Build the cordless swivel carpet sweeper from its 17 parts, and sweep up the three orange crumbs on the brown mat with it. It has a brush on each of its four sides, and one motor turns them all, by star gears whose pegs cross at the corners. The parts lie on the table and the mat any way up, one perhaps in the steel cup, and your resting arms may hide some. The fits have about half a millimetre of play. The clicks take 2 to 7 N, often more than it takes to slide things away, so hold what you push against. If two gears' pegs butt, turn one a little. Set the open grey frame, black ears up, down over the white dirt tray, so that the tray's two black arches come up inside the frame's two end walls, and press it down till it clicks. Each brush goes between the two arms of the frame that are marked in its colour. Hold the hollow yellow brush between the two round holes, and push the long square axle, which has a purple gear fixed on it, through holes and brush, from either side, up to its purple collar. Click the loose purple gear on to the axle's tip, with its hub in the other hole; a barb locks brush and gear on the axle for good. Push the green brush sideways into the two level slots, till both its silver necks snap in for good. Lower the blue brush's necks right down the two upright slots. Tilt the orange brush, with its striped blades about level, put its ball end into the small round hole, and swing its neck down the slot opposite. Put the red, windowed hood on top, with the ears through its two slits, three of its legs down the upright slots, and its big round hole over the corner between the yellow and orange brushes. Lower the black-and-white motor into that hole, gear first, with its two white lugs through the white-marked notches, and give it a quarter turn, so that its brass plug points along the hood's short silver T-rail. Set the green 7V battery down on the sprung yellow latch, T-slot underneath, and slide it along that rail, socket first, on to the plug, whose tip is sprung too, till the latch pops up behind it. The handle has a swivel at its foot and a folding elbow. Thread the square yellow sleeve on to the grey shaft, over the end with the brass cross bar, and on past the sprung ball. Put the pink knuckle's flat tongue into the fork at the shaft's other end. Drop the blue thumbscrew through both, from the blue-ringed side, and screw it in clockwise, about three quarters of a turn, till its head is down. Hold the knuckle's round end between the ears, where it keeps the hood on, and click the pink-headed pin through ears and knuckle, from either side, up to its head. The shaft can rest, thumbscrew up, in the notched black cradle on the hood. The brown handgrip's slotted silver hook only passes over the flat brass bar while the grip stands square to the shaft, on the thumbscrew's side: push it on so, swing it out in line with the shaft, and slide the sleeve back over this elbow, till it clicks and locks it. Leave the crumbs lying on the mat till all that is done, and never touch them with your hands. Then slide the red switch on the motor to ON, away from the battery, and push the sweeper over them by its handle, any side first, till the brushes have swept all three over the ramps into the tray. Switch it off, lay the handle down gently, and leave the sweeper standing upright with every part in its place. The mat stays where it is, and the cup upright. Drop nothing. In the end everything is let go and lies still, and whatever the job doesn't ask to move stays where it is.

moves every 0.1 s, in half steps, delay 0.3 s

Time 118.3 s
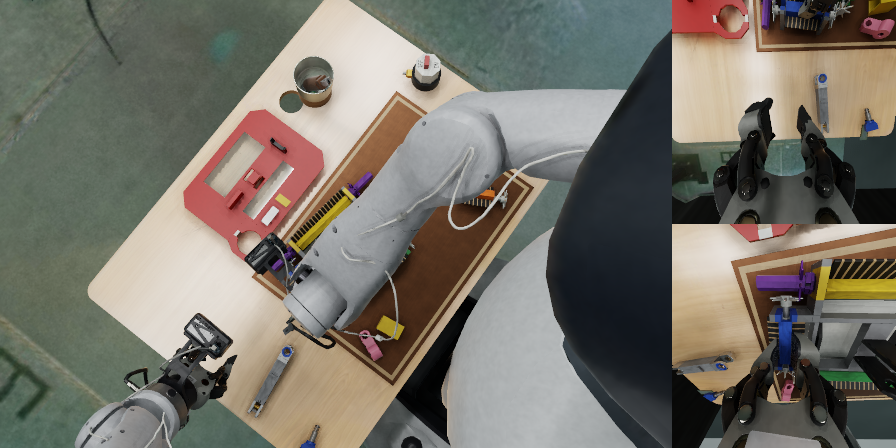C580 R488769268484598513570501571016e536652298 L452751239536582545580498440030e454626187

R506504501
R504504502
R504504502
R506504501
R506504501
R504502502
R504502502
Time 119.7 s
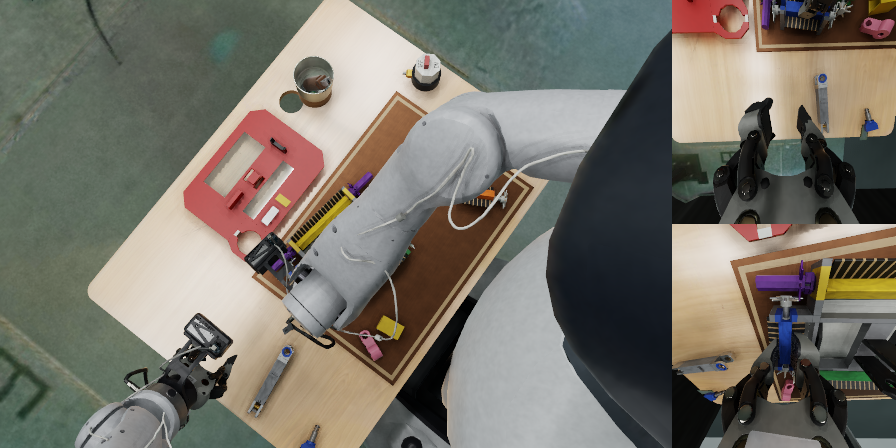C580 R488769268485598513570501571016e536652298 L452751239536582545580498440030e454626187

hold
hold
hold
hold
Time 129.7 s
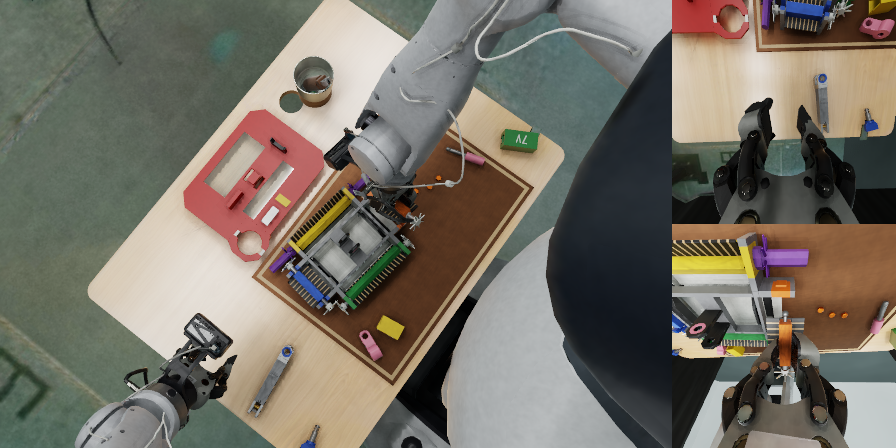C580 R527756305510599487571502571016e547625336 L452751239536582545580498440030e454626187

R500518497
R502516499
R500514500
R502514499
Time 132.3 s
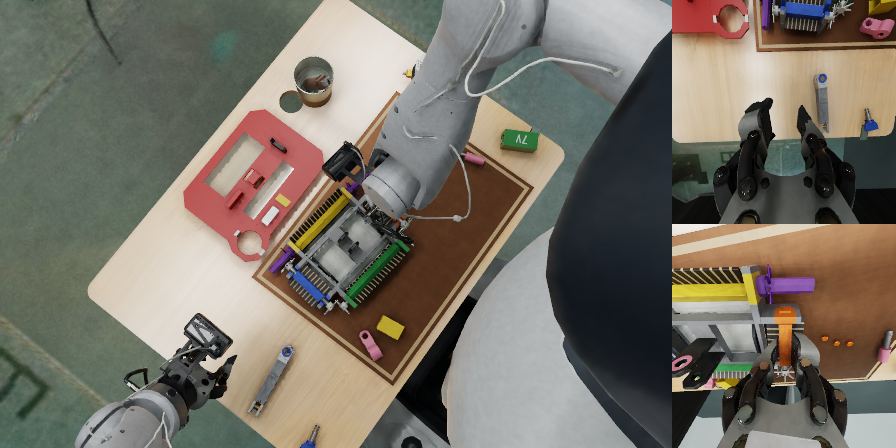C580 R523767306495600507569499572016e546635331 L452751239536582545580498440030e454626187

R507508489514500514490
R507510489513500513490
R507506489505500506490
R505504491
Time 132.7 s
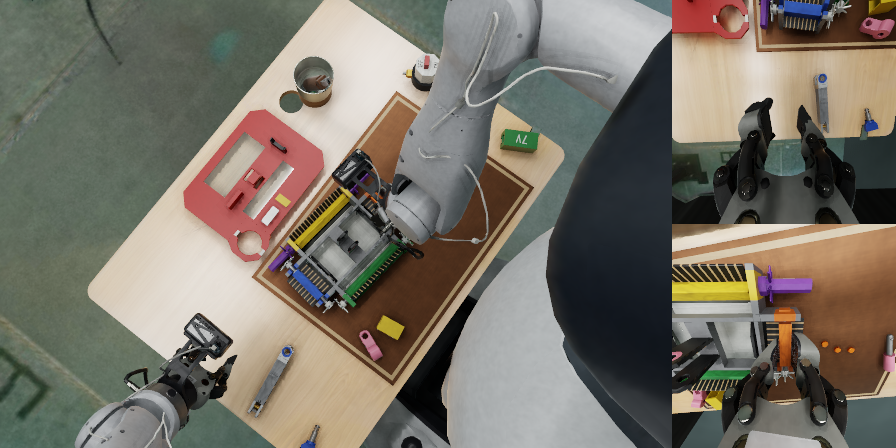C580 R524768306480595522570498572016e547641330 L452751239536582545580498440030e454626187

R505502493
R505502493
R505502493
R505502493
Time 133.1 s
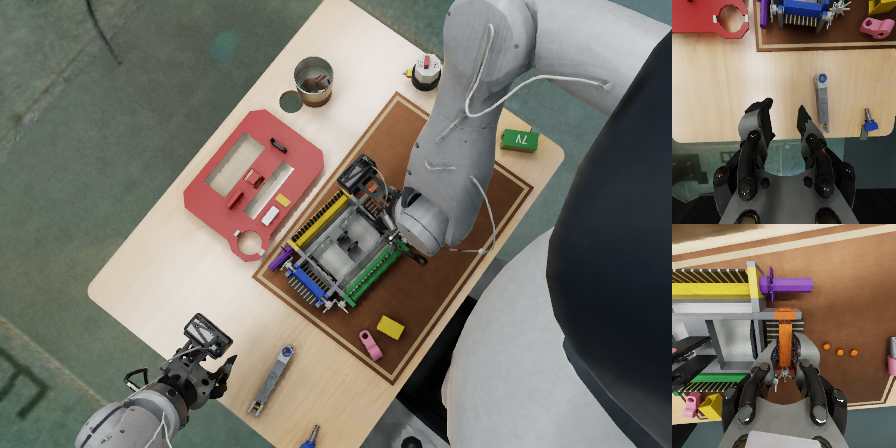C580 R524769306476593527570498572016e547644329 L452751239536582545580498440030e454626187

R505502493
R505502493
R505502493
R505502493
R505502493
R505502493
R505502493
R502502499
R500500503
R498500504500500500490
R498500504501500502514
R498500504501500502510
R500500503500500500507
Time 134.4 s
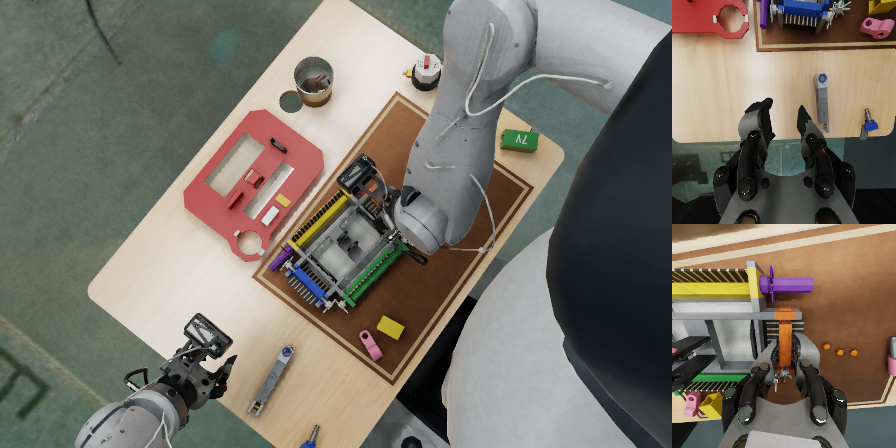C580 R524769306476594526569498572016e547644329 L452751239536582545580498440030e454626187

hold
hold
hold
hold
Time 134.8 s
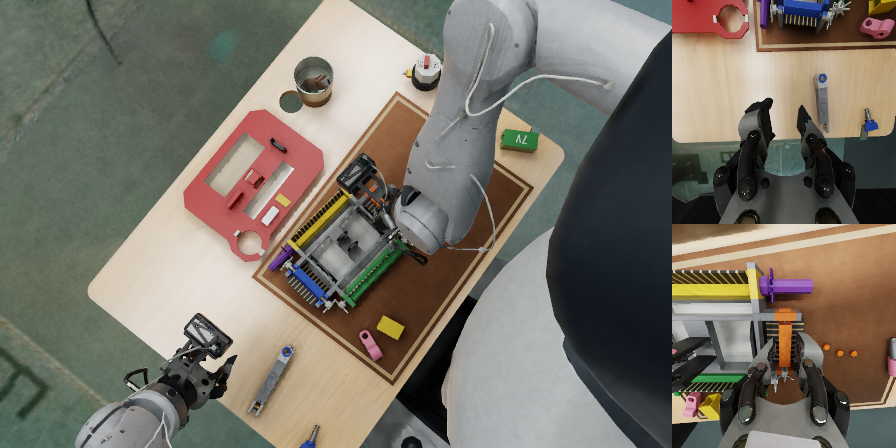C580 R524769306476593526569498572025e547644329 L452751239536582545580498440030e454626187

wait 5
R500474500 L508508507511504491500
R500448500 L515516516522510482500
R482446507 L519526513522512480500
R469454515 L519526513522512480500
R450474528500496500500 L517526512520510484500
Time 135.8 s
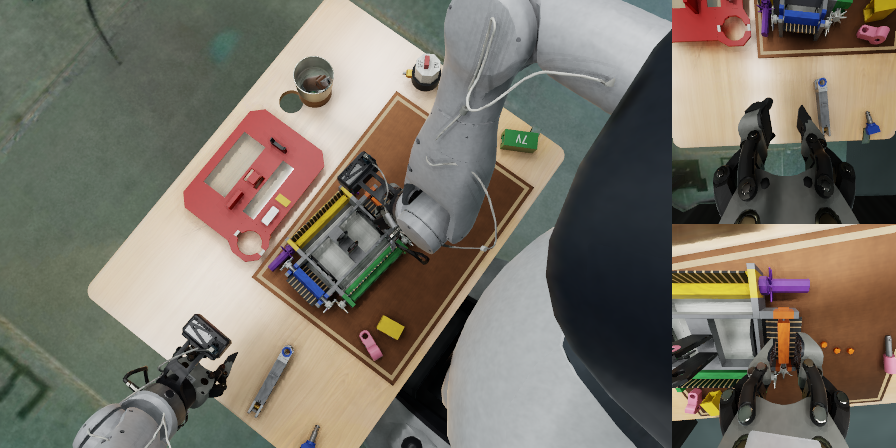C580 R524766306476594526569498572025e547641330 L453751240541577550578499438030e455630188

R438488535 L518526509519510485500
R444494533501496502500 L513520507513508487500
R444498533 L508516501505504496500
R440502534498496501500 L503508497
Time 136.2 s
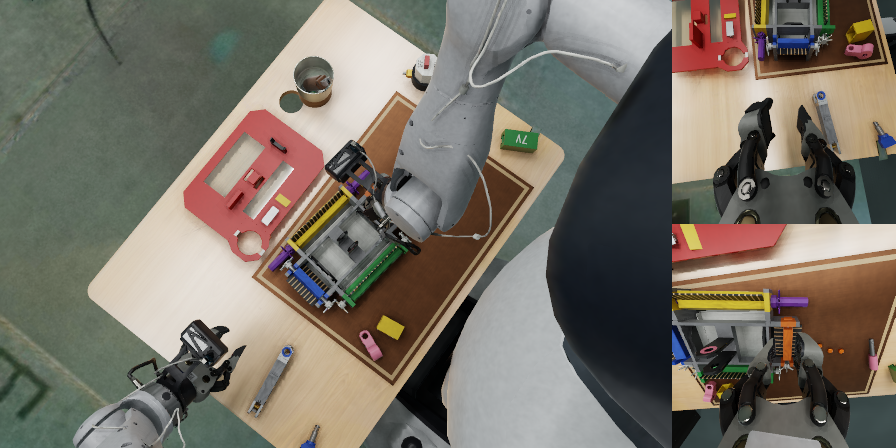C580 R518759309476594525568498573025e546634332 L456755244555561557573499432030e461647193

R435502537 L500502500
R438502538501496502500
R435502535500496500500
R437502533500496500500
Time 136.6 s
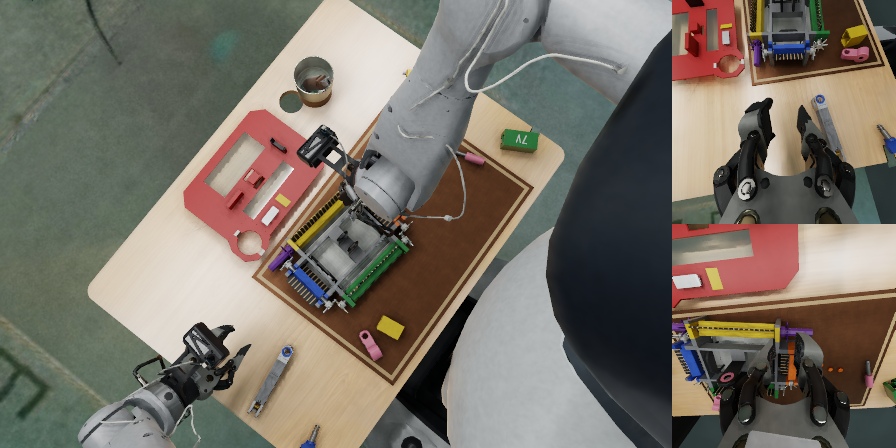C580 R508759315476594523567499575025e544632331 L458757244559556558571499430030e468657196

R438504535
R441506532500496500500
R444504530498496501500
R465504518
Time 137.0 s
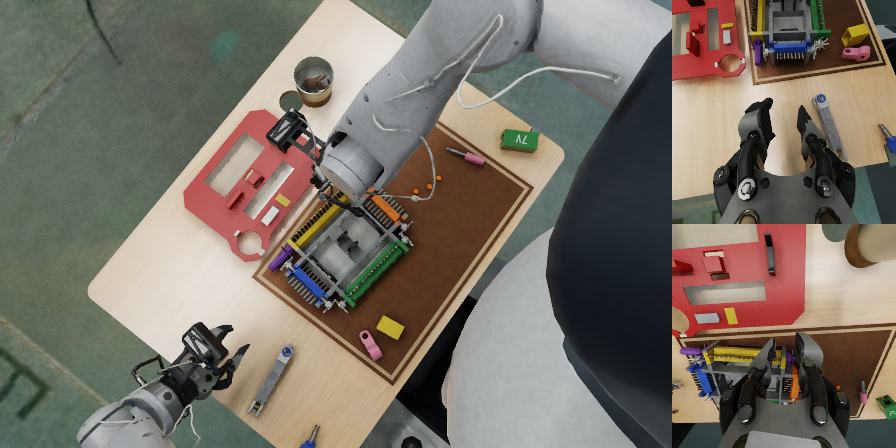C580 R495759322475594522565499576025e542632328 L457757244558557558571499430030e468657196

R473504514500498500500
R475506510
R472504513
R479504509500498500500
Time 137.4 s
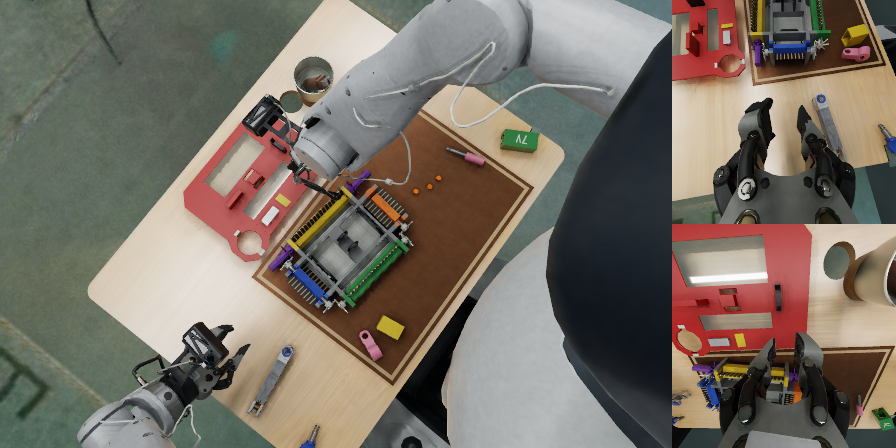C580 R485760329474594521563500577025e540634325 L457757244558557558571499430030e468657196

R484504505
R485504504
R487504503
R488504502499498498500
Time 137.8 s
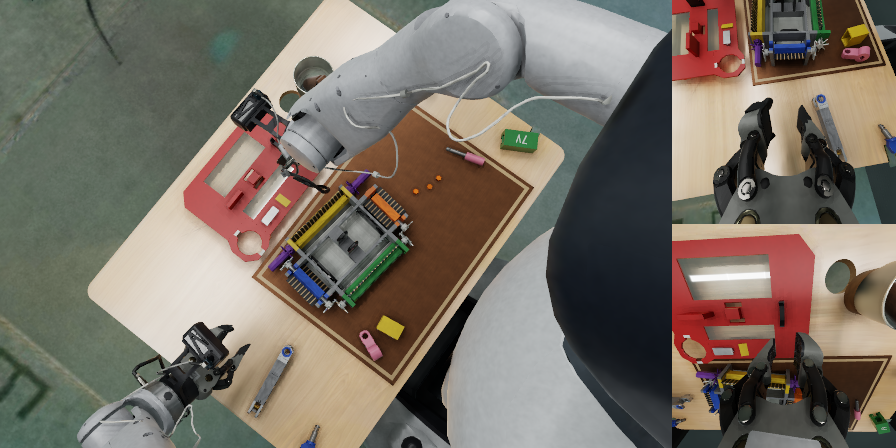C580 R480760331474595520562500578025e539637322 L457757244558557558571499430030e468657196

R490504503
R490504503
R494504499
R499504496
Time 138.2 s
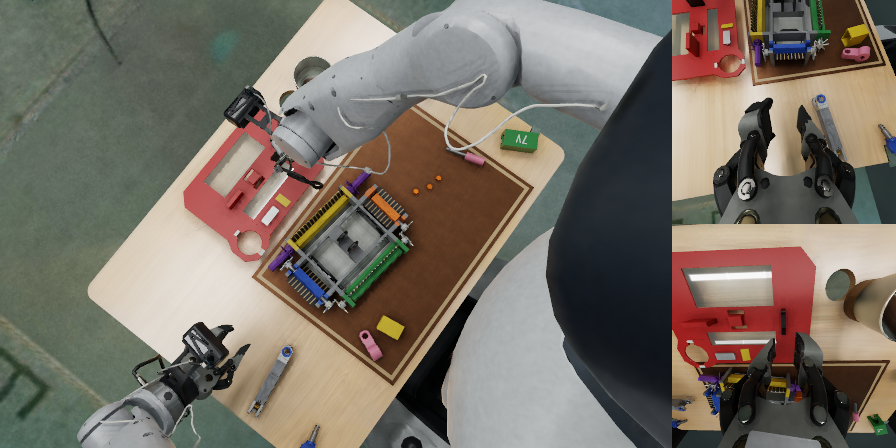C580 R477760333475595520562500579025e539639320 L457757244558557558571499430030e468657196

R501504494
R502502496
R502502496
R502502496
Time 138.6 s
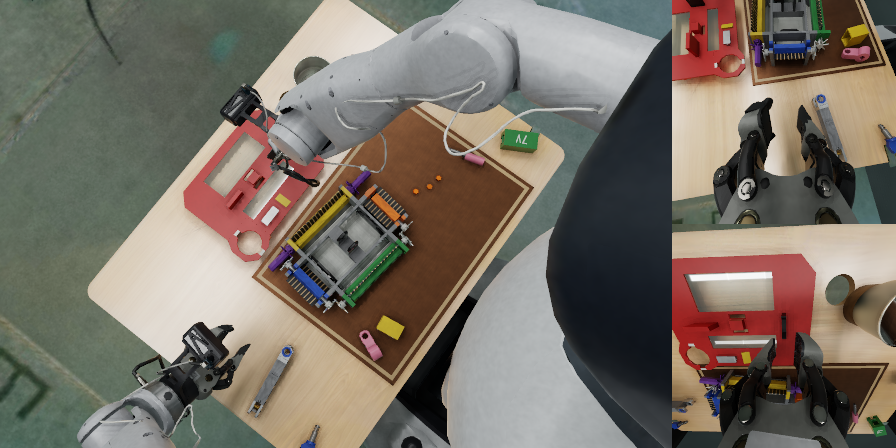C580 R476760334475595520561500579025e539640320 L457757244558557558571499430030e468657196

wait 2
R496516501
R493528503
R496532498
R499522496
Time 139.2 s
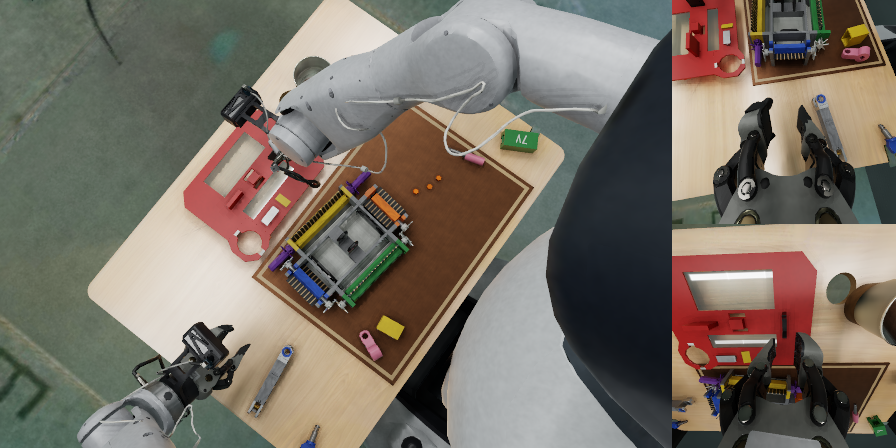C580 R476761334475595520561500579025e539641319 L457757244558557558571499430030e468657196

R497518497
R497518500
R499518498
R497518497
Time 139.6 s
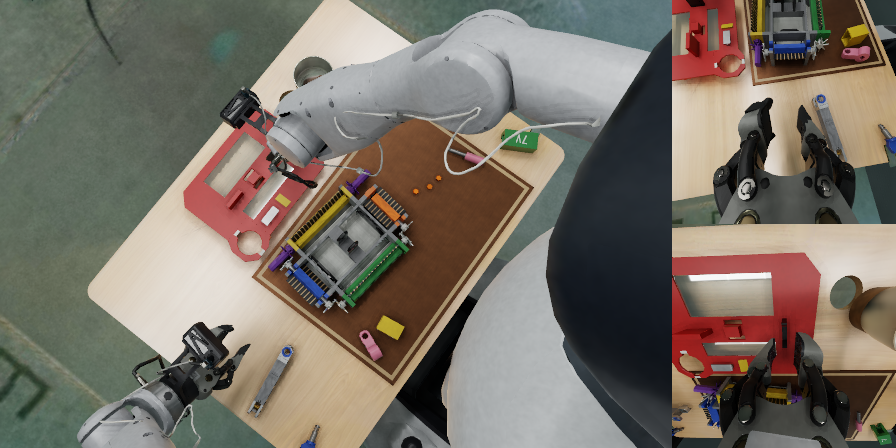C580 R475765334475595520561500579025e540646316 L457757244558557558571499430030e468657196

R497516497
R497516497
R500512497498498501475
R502506496498498501475
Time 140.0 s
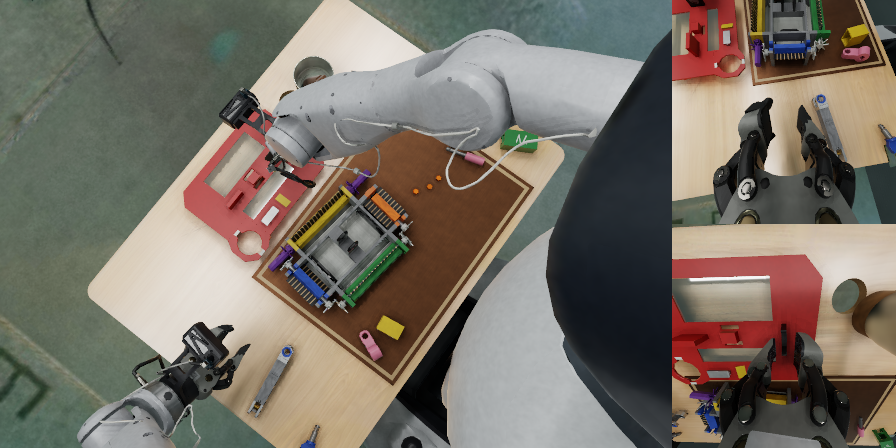C580 R474768335475595520561500579025e541651313 L457757244558557558571499430030e468657196

R503504497500500500487
R502502499500500500493
R502502499500500500493
R502502499500500500493
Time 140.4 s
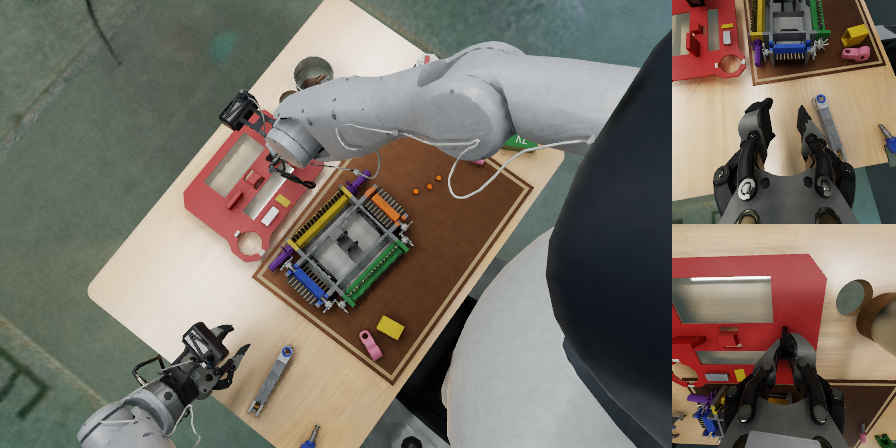C580 R473770335474595519561501580007e541653312 L457757244558557558571499430030e468657196

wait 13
R508482494
R514462491
R509444492
R503440497
R500462497
R497484503
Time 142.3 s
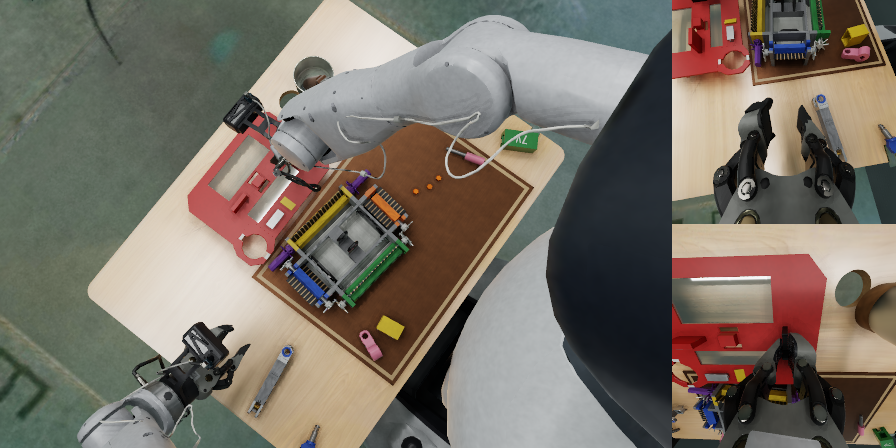C580 R476766333474595519560500580007e540647316 L457757244558557558571499430030e468657196

R497496503
R496498501
R496498501
hold
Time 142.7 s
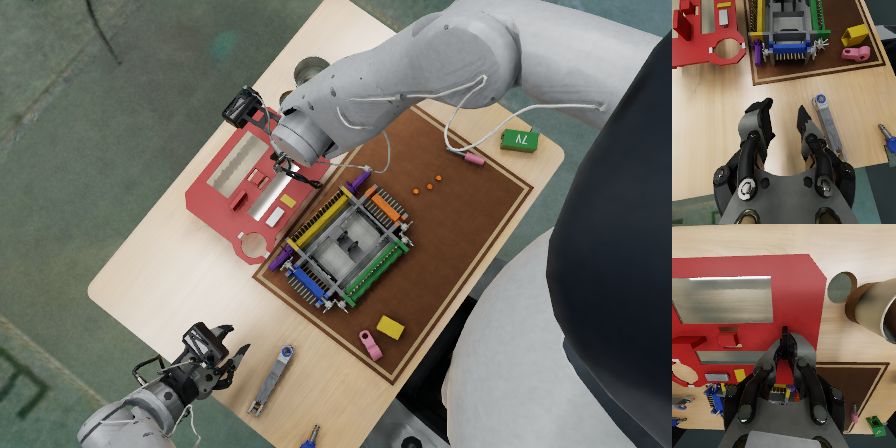C580 R477760333474595519560501580007e539639320 L457757244558557558571499430030e468657196

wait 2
R505466493500484500493
R510434490500468500493
R505430496501462502493
R503444500501464502493
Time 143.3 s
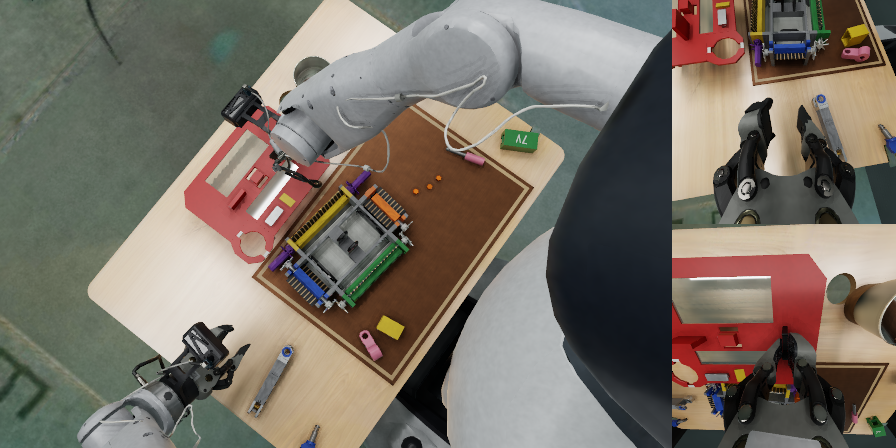C580 R477759332474595518559501581007e539637321 L457757244558557558571499430030e468657196

R508462491501464502493
R505470491501462502493
R504472489502462499493
R504472489503462500493
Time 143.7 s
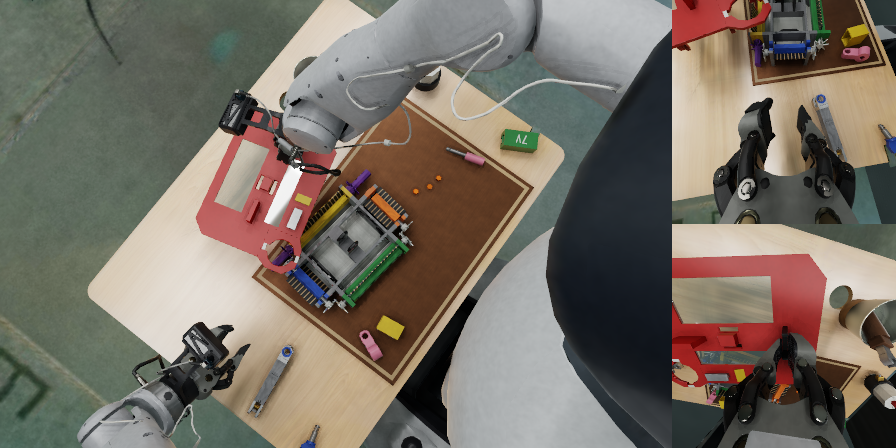C580 R478748329469595510535501594007e538624325 L457757244558557558571499430030e468657196

R503472487501462502493
R506476488500462500493
R503480485501462502493
R500484482501462502493
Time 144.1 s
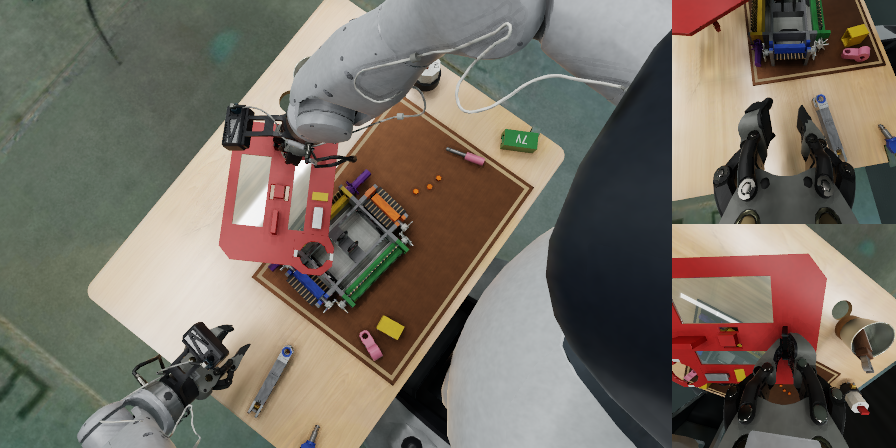C580 R479743326467594501508501600007e538617324 L457757244558557558571499430030e468657196

R501492476502462499493
R498496476503462500493
R497496474501462502493
R500496474500462500493e496502495
